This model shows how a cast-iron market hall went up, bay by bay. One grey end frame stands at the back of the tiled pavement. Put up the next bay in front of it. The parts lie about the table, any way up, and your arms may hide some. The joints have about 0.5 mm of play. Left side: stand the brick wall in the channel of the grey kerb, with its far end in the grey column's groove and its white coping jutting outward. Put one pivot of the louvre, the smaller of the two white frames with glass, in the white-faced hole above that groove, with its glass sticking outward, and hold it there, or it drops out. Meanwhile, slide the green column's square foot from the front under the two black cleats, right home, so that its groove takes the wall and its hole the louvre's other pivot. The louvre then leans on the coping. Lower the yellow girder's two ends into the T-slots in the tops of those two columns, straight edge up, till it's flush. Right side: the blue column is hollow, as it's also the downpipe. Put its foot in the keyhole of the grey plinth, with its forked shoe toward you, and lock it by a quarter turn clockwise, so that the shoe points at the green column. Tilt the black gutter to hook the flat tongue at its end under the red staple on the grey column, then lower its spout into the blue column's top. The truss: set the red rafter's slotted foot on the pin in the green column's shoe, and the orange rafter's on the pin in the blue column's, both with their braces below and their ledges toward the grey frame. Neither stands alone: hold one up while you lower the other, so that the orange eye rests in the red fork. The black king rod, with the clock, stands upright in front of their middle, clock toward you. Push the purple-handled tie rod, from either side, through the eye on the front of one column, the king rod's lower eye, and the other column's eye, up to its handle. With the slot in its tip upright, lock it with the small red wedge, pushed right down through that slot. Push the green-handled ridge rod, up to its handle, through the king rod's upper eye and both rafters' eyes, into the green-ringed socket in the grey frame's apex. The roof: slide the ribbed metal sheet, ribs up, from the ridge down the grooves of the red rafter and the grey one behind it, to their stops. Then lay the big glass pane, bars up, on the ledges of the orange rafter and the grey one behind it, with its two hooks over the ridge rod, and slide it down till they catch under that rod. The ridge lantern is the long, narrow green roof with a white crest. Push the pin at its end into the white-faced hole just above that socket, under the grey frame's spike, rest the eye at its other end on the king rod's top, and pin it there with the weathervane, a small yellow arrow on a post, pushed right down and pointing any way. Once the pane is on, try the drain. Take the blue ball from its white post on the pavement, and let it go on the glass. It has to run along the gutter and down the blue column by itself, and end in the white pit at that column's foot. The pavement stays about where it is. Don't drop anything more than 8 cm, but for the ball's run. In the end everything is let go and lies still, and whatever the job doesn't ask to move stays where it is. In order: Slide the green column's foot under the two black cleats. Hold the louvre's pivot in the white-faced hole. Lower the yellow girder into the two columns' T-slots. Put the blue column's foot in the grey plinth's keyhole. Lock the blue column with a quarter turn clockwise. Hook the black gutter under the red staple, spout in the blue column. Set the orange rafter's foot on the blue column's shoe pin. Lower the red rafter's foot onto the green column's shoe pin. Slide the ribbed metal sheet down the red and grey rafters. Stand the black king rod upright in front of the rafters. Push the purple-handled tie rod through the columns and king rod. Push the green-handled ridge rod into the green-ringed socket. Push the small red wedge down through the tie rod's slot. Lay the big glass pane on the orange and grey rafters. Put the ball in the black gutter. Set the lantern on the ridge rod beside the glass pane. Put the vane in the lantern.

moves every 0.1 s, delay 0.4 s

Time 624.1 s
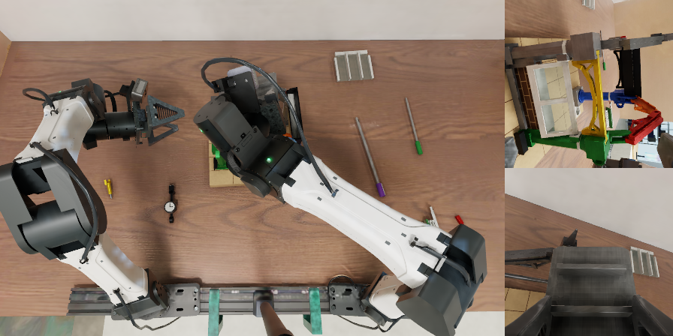C571 R503631331514543589592461504050 L457656331591532525535407493090

R506514501499503496490 L502502500499500495500
R505512501499503496490 L502502499499500495500
R505512501500503496490 L502502499498500495500
R505512501500503496490 L502502499498500495500
R505512501499503495490 L502502499499500495500
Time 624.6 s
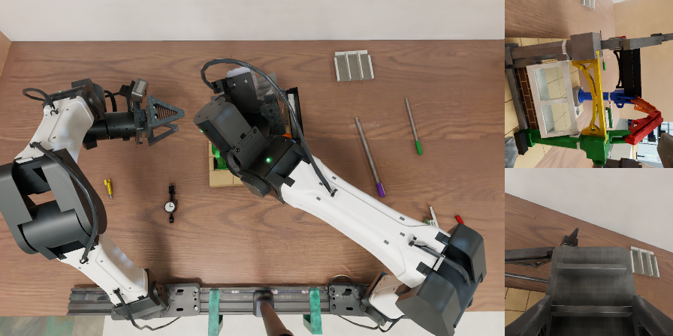C571 R503632331514543589592461504050 L457656331591532525535407493090

R505512501499503496490 L502502500499500495500
R505512501500503496490 L502502499499500495500
R505512501500503496490 L502502499499500495500
R505512501500503496490 L502502499498500495500
R505512501499503496490 L502502499498500495500
R505512501500503496490 L502502499499500495500
R505512501500503496490 L502502500499500495500
R505512501499503496490 L502502499499500495500
R505512501499503496490 L502502499498500495500
R505512501500503496490 L502501499498500495500
R505512501500503496490 L502502499499500495500
R505512501499503496490 L502502500499500495500
R505512501499503496490 L502502500499500495500
R505512501500503496490 L502502499499500495500
R505512501500503496490 L502502499498500495500
R505512501499503496490 L502502499498500495500
R505513501499503496490 L502502499499500495500
R505512501500503496490 L502502500499500495500
R505512501500503496490 L502502499499500495500
R505512501499503496490 L502502499499500495500
R505512501499503496490 L502502499498500495500
R505512501500503496490 L502502499498500495500
R505512501500503496490 L502502499499500495500
R505512501500503496490 L502502500499500495500
R505512501499503496490 L502502499499500495500
R505512501499503496490 L502502499498500495500
R505512501500503496490 L502502499498500495500
R505512501500503496490 L502502500499500495500
R505512501499503496490 L502502500499500495500
R505512501499503496490 L502502499499500495500
R505512501500503496490 L502502499498500495500
R505512501500503496490 L502502499498500495500
R505513501499503495490 L502502500499500495500
R505512501499503496490 L502502500499500495500
R505512501500503496490 L502502499499500495500
R505512501500503496490 L502502499499500495500
R505512501499503496490 L502502499498500495500
R505512501499503496490 L502502499498500495500
R505512501500503496490 L502502500499500495500
R505512501500503496490 L502502500499500495500
R505512501499503496490 L502502499499500495500
R505512501499503496490 L502502499498500495500
R505512501500503496490 L502502499498500495500
R505512501500503496490 L502502499499500495500
R505512501499503495490 L502502500499500495500
R505512501500503496490 L502502500499500495500
R507515502500504495490 L502502499498500495500
R508518502499505494490 L502502499498500495500
R508519502499505493490 L502502500499500495500
R509521503499505493490 L502502500499500495500
R510521502499505493490 L502502499499500495500
R511520502499505493490 L502502499498500495500
R509518502499505494490 L502502499498500495500
R508516502500504494490 L502502500499500495500
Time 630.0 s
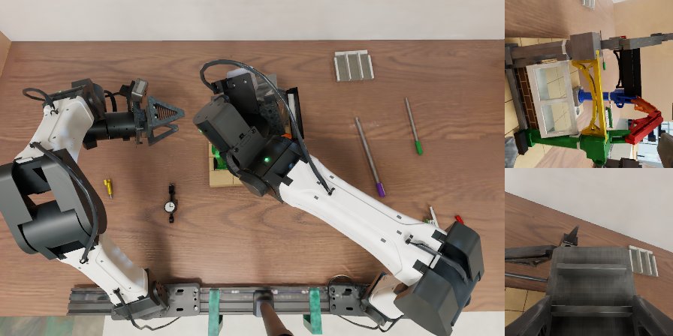C571 R503633332516543589591459503050 L457656331591532525535407493090

R507515501500504495490 L502502500499500495500
R507514501500504495490 L502502499499500495500
R507513501500504495490 L502502499498500495500
R506513501500503495490 L502502499498500495500
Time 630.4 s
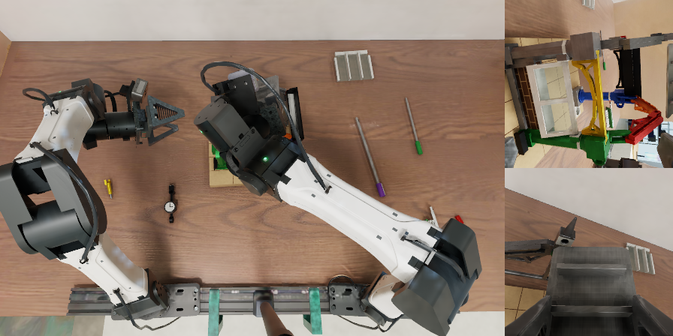C571 R504635332518543588591458503050 L457656331591532525535407493090

R506513501500503495490 L502502500499500495500
R506514501499503495490 L502502500499500495500
R506514500499503495490 L502502499499500495500
R506513501499503496490 L502502499498500495500
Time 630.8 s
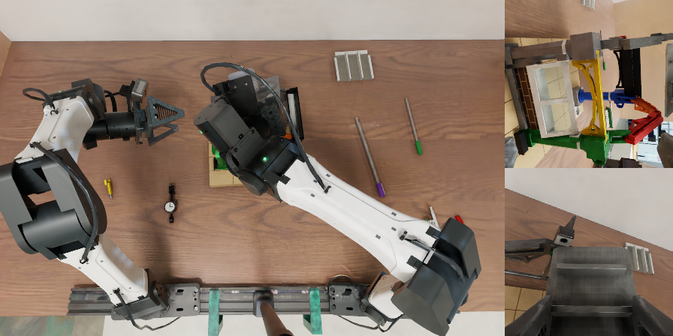C571 R505635332518543589590457502050 L457656331591532525535407493090

R506513500499503496490 L502502499498500495500
R506513500499503496490 L502502500499500495500
R506513500499503495490 L502502500499500495500
R506513500499503495490 L502502499499500495500
R506513500499503496490 L502502499498500495500
R505515502499503496490 L502502499498500495500
R504517503499503496490 L502502500499500495500
R501519503499502496490 L502502500499500495500
R499519502499502496490 L502502499499500495500
R499518500499502496490 L502502499498500495500
R500516500499502497490 L502502499498500495500
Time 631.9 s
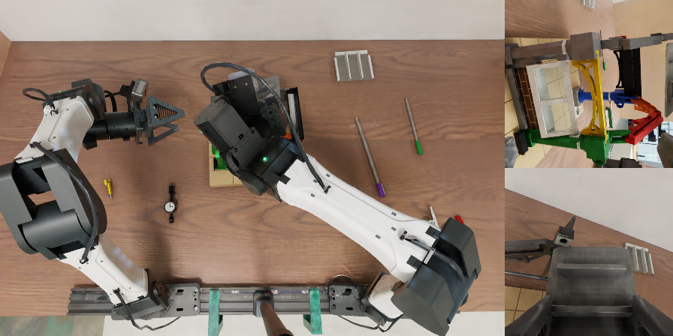C571 R505635332518543589590457502050 L457656331591532525535407493090

R501514499500502497490 L502502500499500495500
R501514500500502497490 L502502500499500495500
R501514499499502497490 L502502500499500495500
R501514499499502496490 L502502499498500495500
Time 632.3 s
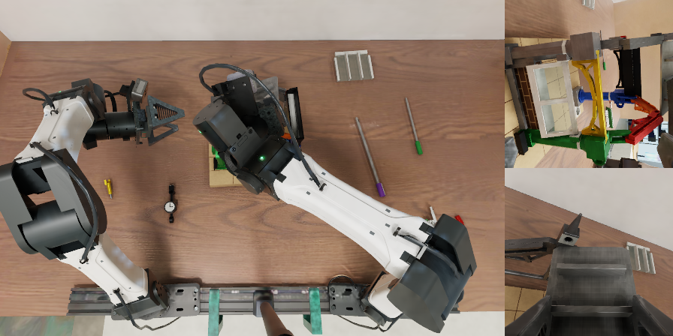C571 R504637333519543588590457502050 L457656331591532525535407493090

R501514499499502497490 L502502499498500495500
R501514499499502497490 L502502500499500495500
R502514499499502497490 L502502500499500495500
R501514499499502497490 L502502499498500495500
R501514499499502497490 L502502499498500495500
R501514499499502497490 L502502500499500495500
R501514499499502497490 L502502500499500495500
R501514499499502496490 L502502500499500495500
R502514500499502497490 L502502499498500495500
R502513500499502497490 L502502499498500495500
R502513499499501497490 L502502500499500495500
R502513499499501497490 L502502500499500495500
R502513499499501497490 L502502500499500495500
R502513500498501497490 L502502499498500495500
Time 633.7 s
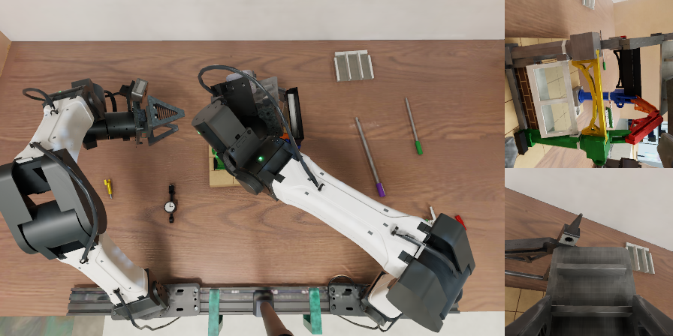C571 R504637333519542589590457501050 L457656331591532525535407493090

R502513500498501497490 L502502499498500495500
R500514500498501497490 L502502500499500495500
R498515500498501497490 L502502500499500495500
R496516500498501496490 L502502500499500495500
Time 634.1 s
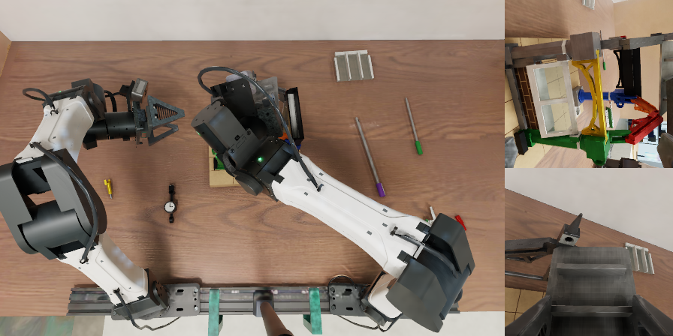C571 R504637333520542589590457501050 L457656331591532525535407493090

R494516500498501495490 L502502499498500495500
R492517500497500493490 L502502499498500495500
R491517501497499493490 L502502500499500495500
R491517501496498494490 L502502500499500495500
R492517501495498496490 L502502500499500495500
R493516501495497497490 L502502499498500495500
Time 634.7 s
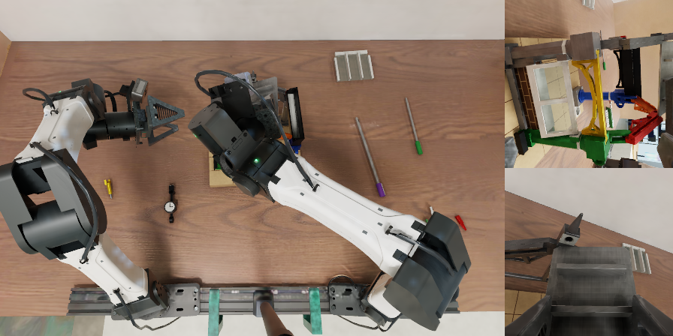C571 R503637333523539589589454498050 L457656331591532525535407493090

R493516501495497498490 L502502499498500495500
R493517501495497498490 L502502500499500495500
R493517501495497498490 L502502500499500495500
R493517501495497498490 L502502499499500495500
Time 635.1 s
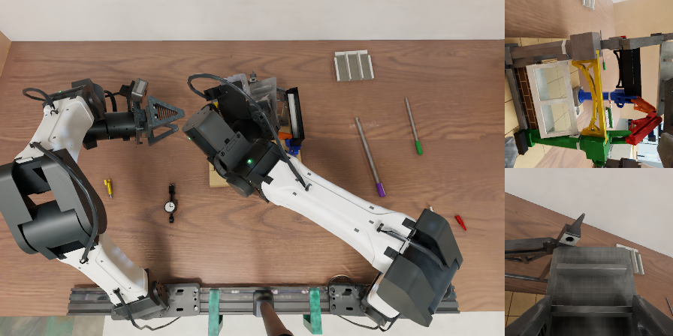C571 R503637333525537589587451496050 L457656331591532525535407493090

R493517501495497498490 L502502499498500495500
R493517501495497498490 L502502499498500495500
R493517501495497498490 L502502500499500495500
R494516501495497498490 L502502500499500495500
R494516501495497498490 L502502500499500495500
R494516502495497498490 L502502499498500495500
R494516501495497498490 L502502499498500495500
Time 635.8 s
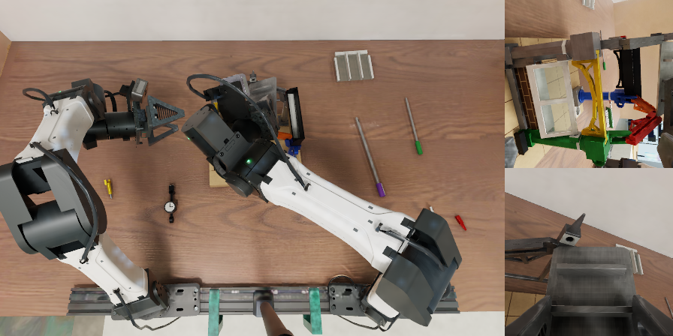C571 R503637333526537589587451495050 L457656331591532525535407493090

R494516502495497498490 L502502500499500495500
R494516502495497498490 L502502500499500495500
R494516502495497498490 L502502500499500495500
R494516501495497498490 L502502499498500495500
R494516501495497498490 L502502499498500495500
R494516502495497498490 L502502500499500495500
R504510502495497498490 L502502500499500495500
R513506503494497499490 L502502499499500495500
R513506503494497499490 L502502499498500495500
R512508502495498499490 L502502499498500495500
R511510501496499499490 L502502500499500495500
R509509500496500499490 L502502500499500495500
R507509500497500498490 L502502500499500495500
R507508501497499498490 L502502499498500495500
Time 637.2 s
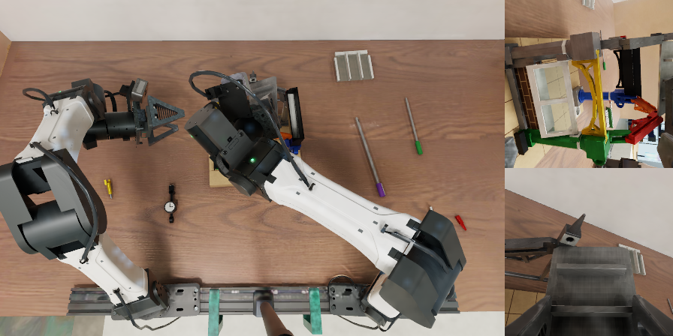C571 R503637333523539589588452499050 L457656331591532525535407493090

R507507502497499497490 L502502499498500495500
R507508503497499496490 L502502500499500495500
R508510504496499496490 L502502500499500495500
R508511502496499496490 L502502499499500495500
R507512501496500497490 L502502499498500495500
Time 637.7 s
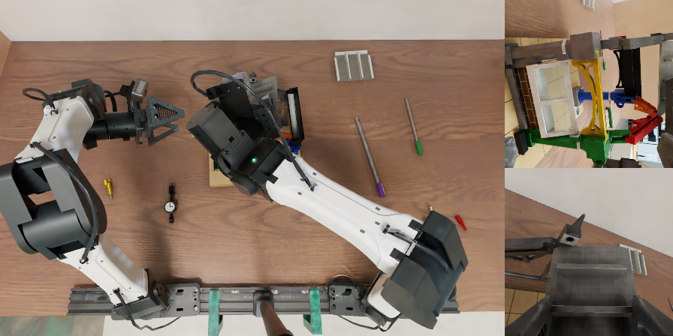C571 R503637333523539589588452499050 L457656331591532525535407493090

R506511500496500498490 L502502499498500495500
R504510500497501500490 L502502500499500495500
R504509501498501501490 L502502500499500495500
R504509503 L502502500499500495500
